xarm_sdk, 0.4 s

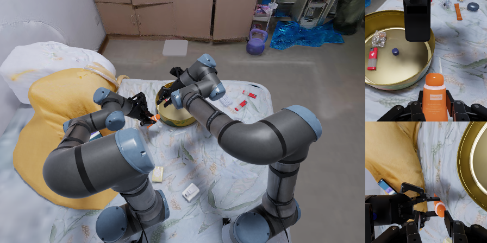R 547 117 219, -21 67 -71, 21 -68 -71, 44. L 509 168 137, 17 -58 -80, -95 -30 2, 39. Camera -101 -11 1077, 54 2 -84, 4 -100 0
right.set_servo_cartesian([547.4, 116.8, 219.4, -135.0, 0.4, 17.3])
right.set_gripper_position(426)
left.set_servo_cartesian([508.6, 168.3, 137.4, 178.5, -37.2, -71.4])
left.set_gripper_position(376)

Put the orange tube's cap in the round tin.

right.set_servo_cartesian([546.4, 120.8, 214.0, -135.1, 0.3, 17.3])
right.set_gripper_position(429)
left.set_servo_cartesian([527.7, 175.7, 164.8, 180.3, -45.4, -73.0])
left.set_gripper_position(0)
